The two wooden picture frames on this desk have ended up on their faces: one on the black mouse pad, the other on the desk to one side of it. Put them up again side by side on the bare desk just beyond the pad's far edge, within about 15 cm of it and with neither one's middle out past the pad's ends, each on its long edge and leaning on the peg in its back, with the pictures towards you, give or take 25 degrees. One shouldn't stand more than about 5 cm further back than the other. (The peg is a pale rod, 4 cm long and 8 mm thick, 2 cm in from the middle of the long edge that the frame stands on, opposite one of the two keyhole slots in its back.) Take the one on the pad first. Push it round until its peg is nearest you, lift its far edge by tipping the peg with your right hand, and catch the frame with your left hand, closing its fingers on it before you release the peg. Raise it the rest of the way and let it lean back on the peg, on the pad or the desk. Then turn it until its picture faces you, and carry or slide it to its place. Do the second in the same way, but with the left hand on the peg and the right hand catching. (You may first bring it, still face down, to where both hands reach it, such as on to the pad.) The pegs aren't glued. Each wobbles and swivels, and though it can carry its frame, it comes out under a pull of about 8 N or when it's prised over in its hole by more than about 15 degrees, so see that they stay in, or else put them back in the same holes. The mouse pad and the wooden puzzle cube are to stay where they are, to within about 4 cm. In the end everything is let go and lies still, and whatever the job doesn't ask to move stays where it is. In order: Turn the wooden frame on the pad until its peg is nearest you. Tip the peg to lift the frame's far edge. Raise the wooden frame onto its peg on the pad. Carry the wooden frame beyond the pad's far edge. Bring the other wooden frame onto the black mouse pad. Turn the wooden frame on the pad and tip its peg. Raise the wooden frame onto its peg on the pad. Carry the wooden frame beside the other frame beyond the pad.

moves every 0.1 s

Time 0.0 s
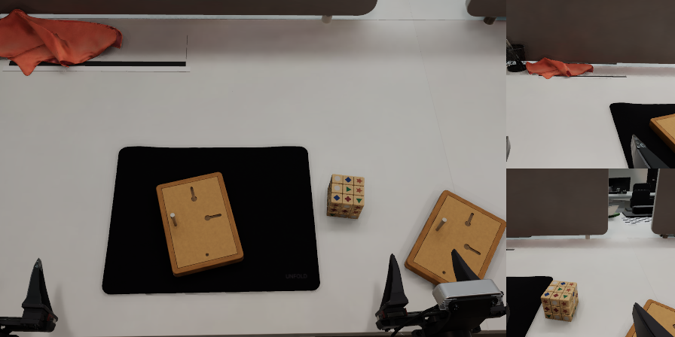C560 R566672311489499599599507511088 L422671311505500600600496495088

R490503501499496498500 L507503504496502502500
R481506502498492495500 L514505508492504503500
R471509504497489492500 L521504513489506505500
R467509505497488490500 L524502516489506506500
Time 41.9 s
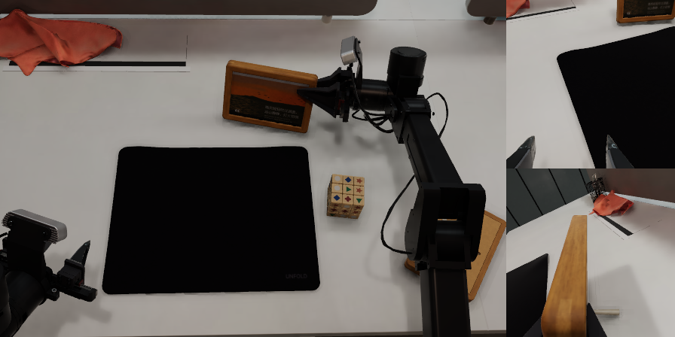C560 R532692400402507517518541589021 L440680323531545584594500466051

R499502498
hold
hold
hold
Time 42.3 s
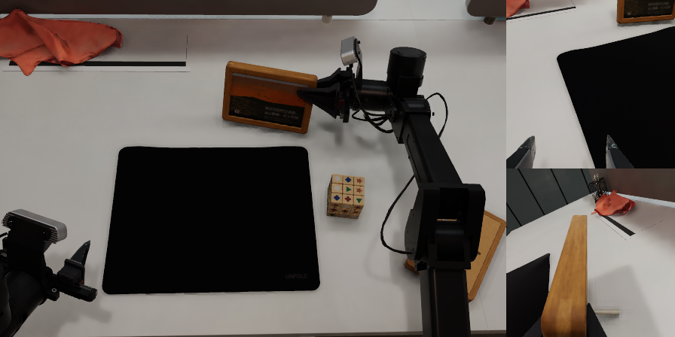C560 R532692399402507516517541589021 L440680323531545584594500466051

hold
hold
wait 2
R500501501500501500536
R500501501500501500536
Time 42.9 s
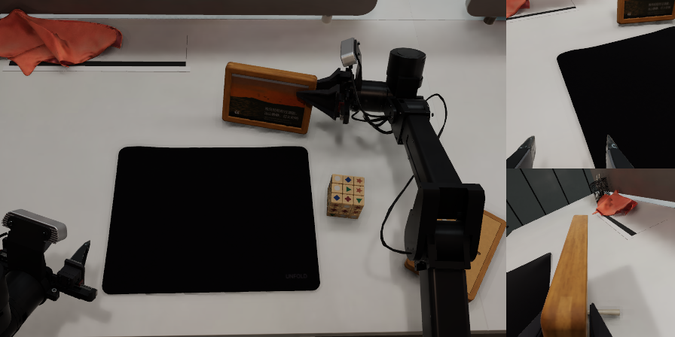C560 R531693399401506515516541590036 L440680323531545584594500466051

R501500502500501500529
R502497502501501499509
R502498502
R502502501
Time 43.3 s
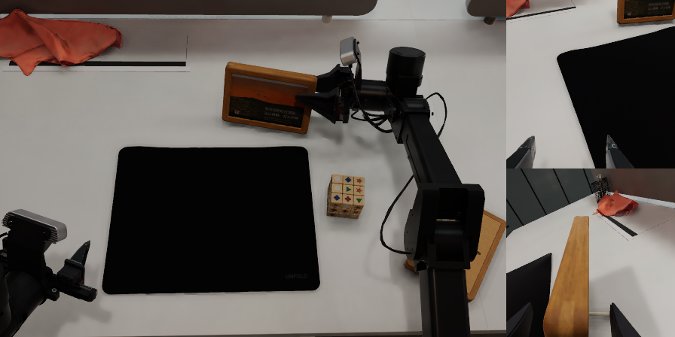C560 R531692399401506515516541590055 L440680323531545584594500466051

R501502502
R506500500
R511497499
R522492495498502497500
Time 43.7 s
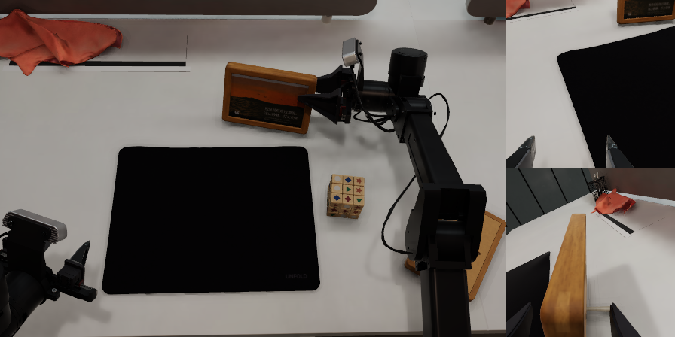C560 R534692399402508516518541589055 L440680323531545584594500466051

R532488491498503495500
R526492491497502496500
R524499485495504492500
R524503478492506487500
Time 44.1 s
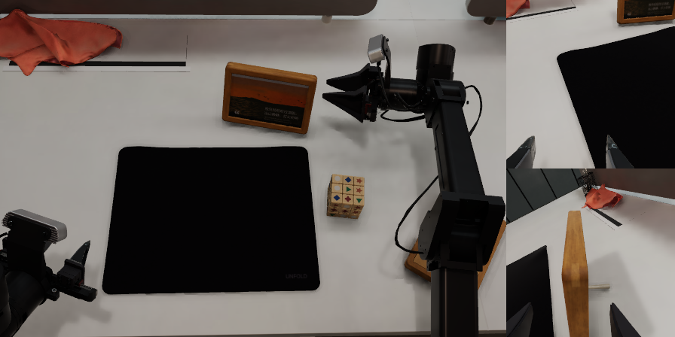C560 R545690396404517521527544586055 L440680323531545584594500466051

R516500481494504489500
R516494478496505489487
R519498473495507487487
R515496479498505489492
